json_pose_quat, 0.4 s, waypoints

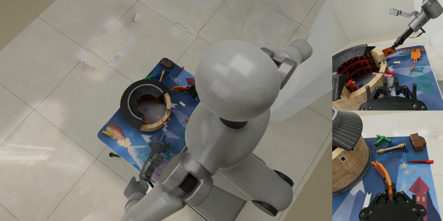R 270 -216 66, 82 22 -53, 19 -97 -11, 6. L 204 83 120, 28 -95 -10, -94 -26 -23, 15. Camera 14 285 1431, 19 -23 -95, -78 -63 0
{"right": {"position": [0.270, -0.216, 0.066], "rotation": [0.096, -0.873, -0.058, -0.474], "gripper": 0.006}, "left": {"position": [0.204, 0.083, 0.120], "rotation": [0.337, 0.538, -0.508, 0.581], "gripper": 0.015}}

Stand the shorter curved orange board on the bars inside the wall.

{"right": {"position": [0.193, -0.186, 0.108], "rotation": [0.300, -0.888, 0.038, -0.347], "gripper": 0.000}, "left": {"position": [0.203, 0.095, 0.135], "rotation": [0.192, 0.364, -0.663, 0.625], "gripper": 0.016}}
